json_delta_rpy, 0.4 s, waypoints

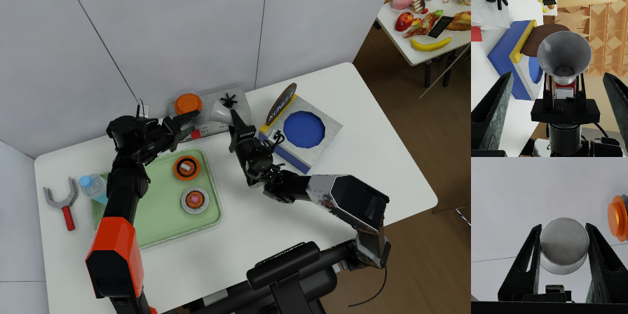R 447 -61 223, 100 2 1, 1 21 -98, 36. L 460 42 240, 36 -90 -25, -5 -29 96, 79. Camera 91 58 903, 34 -13 -93, -35 -94 0

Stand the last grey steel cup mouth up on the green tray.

{"right": {"position": {"x": 14.5, "y": 31.1, "z": -8.3}, "rotation": {"roll": 4.6, "pitch": -2.3, "yaw": -0.9}, "grip": 0.00}, "left": {"position": {"x": 0.1, "y": -1.3, "z": -3.7}, "rotation": {"roll": 0.1, "pitch": 0.2, "yaw": -0.3}}}
